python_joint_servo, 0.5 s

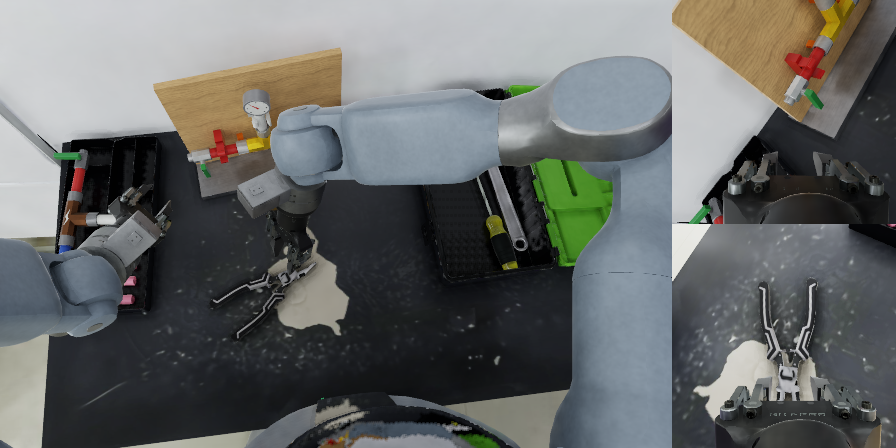R joints -146 -75 95 88 44 -29 -54, 362 76 73, -26 21 -94, 87 48 -13, 41. L joints 108 55 -26 -124 -84 -10 -36, 493 279 125, 72 -10 -68, -60 -57 -55, 40. Camera 111 15 940, 34 -4 -94, -12 -99 0
right.servo_j([-2.555, -1.314, 1.659, 1.540, 0.769, -0.500, -0.936])
right.gripper.move(0.041)
left.servo_j([1.887, 0.966, -0.456, -2.156, -1.464, -0.182, -0.623])
left.gripper.move(0.040)

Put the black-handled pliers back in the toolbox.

right.servo_j([-2.615, -1.350, 1.635, 1.509, 0.753, -0.491, -0.898])
right.gripper.move(0.042)
